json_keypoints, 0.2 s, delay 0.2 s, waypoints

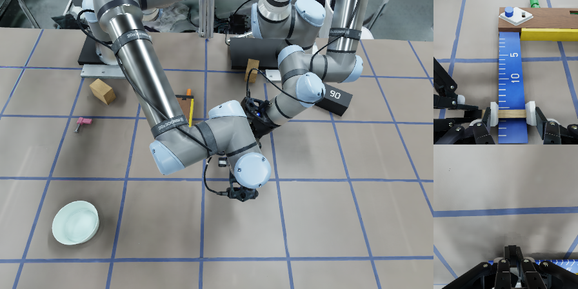R 497 105 31, -52 1 -85, -1 -100 -1, 12. L 431 110 45, 0 -50 -86, -100 1 0, 61. Camera 891 -2 803, -51 5 -86, 1 100 5
{"right": {"points": [559.8, 103.4, 133.6, 497.7, 121.2, 31.2, 497.2, 89.2, 30.9]}, "left": {"points": [431.1, 170.8, 148.7, 390.5, 110.9, 44.8, 471.0, 110.0, 45.1]}}

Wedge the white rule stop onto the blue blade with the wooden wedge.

{"right": {"points": [554.4, 103.4, 135.5, 491.9, 115.4, 33.3, 491.6, 95.2, 33.1]}, "left": {"points": [431.6, 170.8, 148.6, 410.9, 110.5, 44.9, 451.5, 110.0, 45.1]}}
